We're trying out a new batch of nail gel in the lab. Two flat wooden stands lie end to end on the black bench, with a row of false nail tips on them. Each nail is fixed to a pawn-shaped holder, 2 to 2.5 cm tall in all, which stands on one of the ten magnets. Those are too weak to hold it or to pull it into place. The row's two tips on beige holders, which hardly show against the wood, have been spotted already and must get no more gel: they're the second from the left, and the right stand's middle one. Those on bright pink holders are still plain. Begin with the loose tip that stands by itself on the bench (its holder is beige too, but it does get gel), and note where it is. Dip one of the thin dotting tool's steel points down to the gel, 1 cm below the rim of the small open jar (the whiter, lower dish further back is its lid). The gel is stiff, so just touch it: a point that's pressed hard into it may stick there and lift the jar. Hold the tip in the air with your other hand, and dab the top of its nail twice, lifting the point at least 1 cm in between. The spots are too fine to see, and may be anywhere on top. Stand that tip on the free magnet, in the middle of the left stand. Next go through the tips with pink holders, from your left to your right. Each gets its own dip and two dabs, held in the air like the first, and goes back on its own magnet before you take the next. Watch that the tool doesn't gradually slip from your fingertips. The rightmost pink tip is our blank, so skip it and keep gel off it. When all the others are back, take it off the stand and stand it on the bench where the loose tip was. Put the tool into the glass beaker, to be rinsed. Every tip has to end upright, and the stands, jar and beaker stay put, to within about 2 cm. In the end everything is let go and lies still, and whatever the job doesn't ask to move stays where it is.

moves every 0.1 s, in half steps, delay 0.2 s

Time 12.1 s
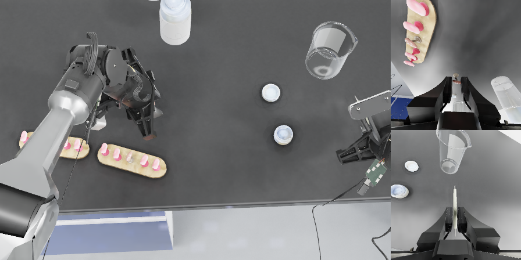C570 R578743342499580559589474537007 L482745354533594512477496597015

R466448501493454472495 L370492454502536502500
R460450498493454472495 L372492452502538502500
R458452498493454472495 L374494450502538500500
R456454498493454472495 L390498453500534500500
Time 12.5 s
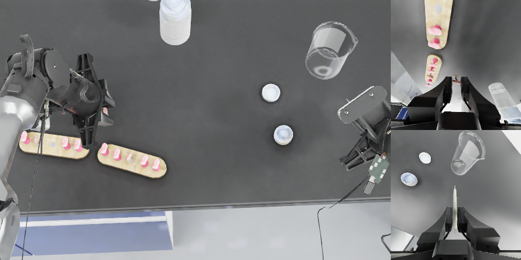C570 R576739341499584554576466555007 L463744349533594509491494599015

R456454496493456472495 L406502456500530500500
R452456496493456472495 L441510465498522498500
R452458496493456472495 L469518475496514498500
R452462496491456472495 L493514482494508498500
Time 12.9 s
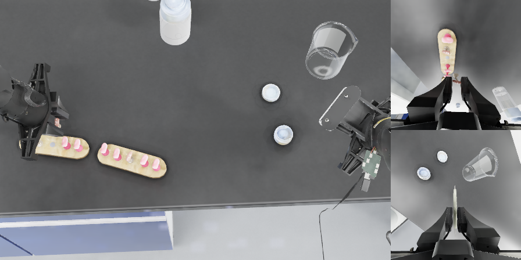C570 R570735340499587548555460573007 L443743344534594506508491599015

R452468496491456472495 L503508486494506498500
R452472496489456470495 L505506488494504498500
R452476496487456467495 L507506488494502498500
R452474500487458467495 L505506488494502498500
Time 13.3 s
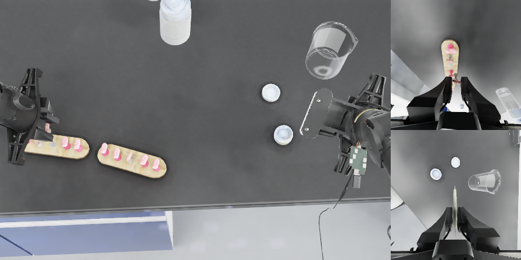C570 R563731340502590544527458587007 L438745342534594505514490599015

R454474500487458467495 L505506488494502498500
R456472502489460466495 L504504490
R458474502490460464495 L504504492
R462474504488464463495 L502504494
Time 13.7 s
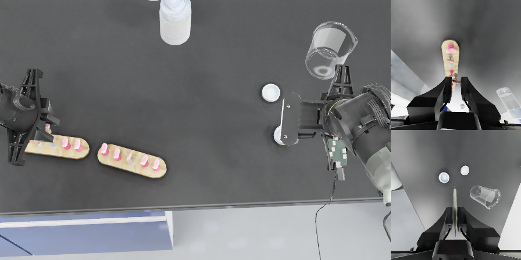C570 R555729341507592539499461592007 L439745342535594504514490598015

R468476505488466463495 L502504496
R482490497487474469495 L502504498
R495502488487480473495
R503510486491488482495
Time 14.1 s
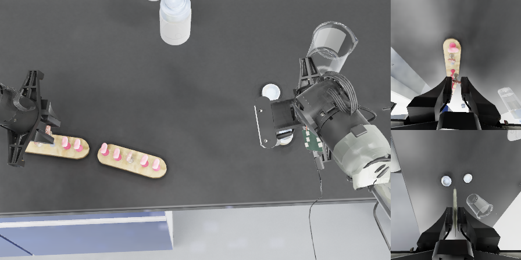C570 R548728343515593535475469592007 L439745341535594503515492599015

R505512488495494486495
R506502490498496490495
R504496490498498492495
R504488490500498494495
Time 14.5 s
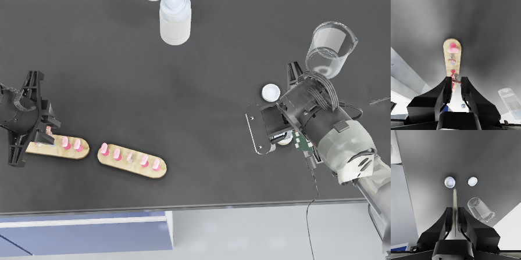C570 R548732343519593532468475591007 L439745341535594502515492599015

R504484490
R504484490
R505484488
R505484488
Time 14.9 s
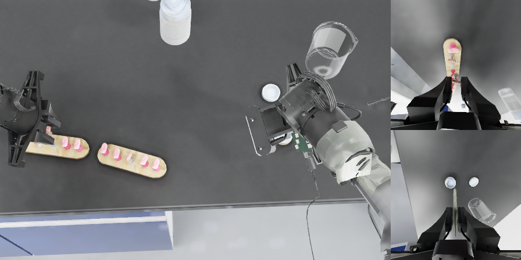C570 R548734343519593532467476591007 L439745341535594502515492599015

R506486490
R506490494
R502494498
hold
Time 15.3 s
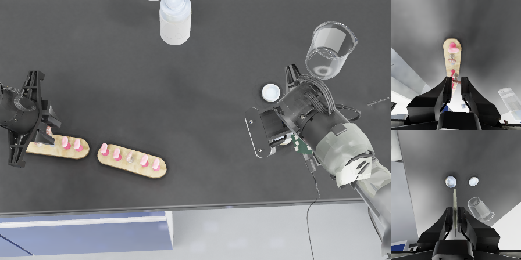C570 R548732342521592533466476591007 L439745341535594502515492599015

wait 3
R502516502
R506532502
R506546500
R504552500
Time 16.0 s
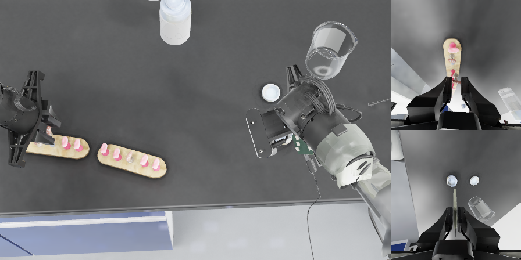C570 R548732341522592532466476591007 L439745341535594502515492599015

R502550502
R502546502
R502532502
R502522502
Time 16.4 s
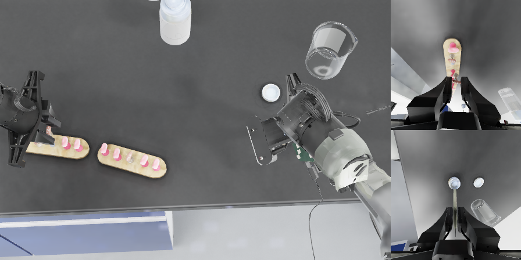C570 R549738341522592533466476591007 L439745341535594502515492599015

R502516502
R502514500
R502514500
R502514500
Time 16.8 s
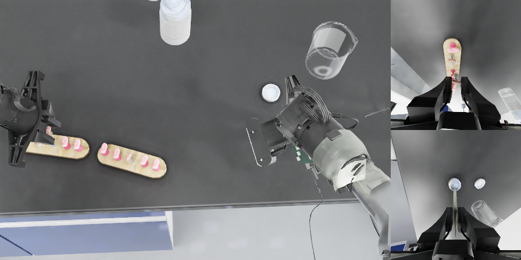C570 R549740341521592533465476591007 L439745341535594502515492599015

R502512500
R502512500
R502510500
R502510498
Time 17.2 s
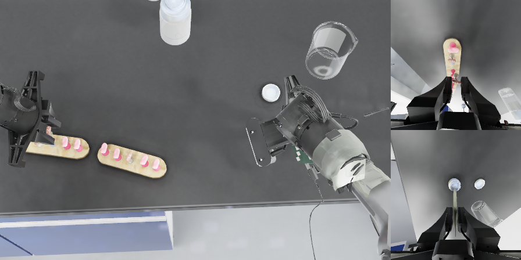C570 R549740341521592533465475590007 L439745341535594502515492599015

R502510498
R502508498
R502508498
R502508498
R502506498
R500506498
R500506496
R500506496
R500506496
R500504496
R500504496
R498506496
R498504496
R500504496
R498488496
R496474496
R494448494
R488424495
R462420494500500510495
R434422497501502518495
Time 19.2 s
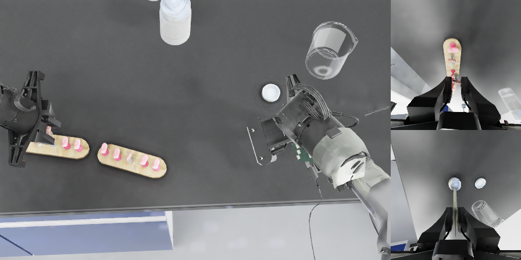C570 R549740341522592532466476591007 L439745341535594502515492599015

R396430495503504530495
R370438494500504538495
R354444492500506542495
R348446489500508544495
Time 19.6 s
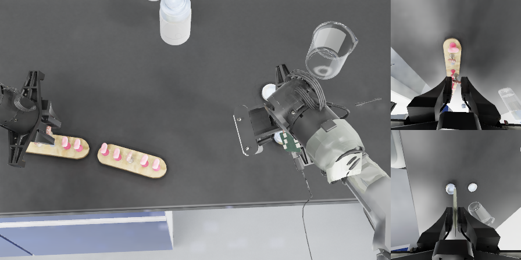C570 R540732341516594529470477593007 L439745341535594502515492599015

R346446487500510544495
R346446487500510546495
R346448485500508546495
R344448485500508546495
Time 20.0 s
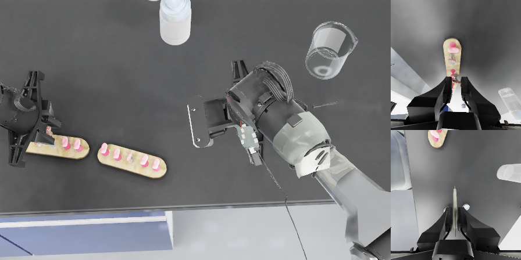C570 R521731341501597526478475594007 L439745341535594502515492599015

R338440489504506548495
R332430493506506550495
R328422494510506552495
R326416492510506554495
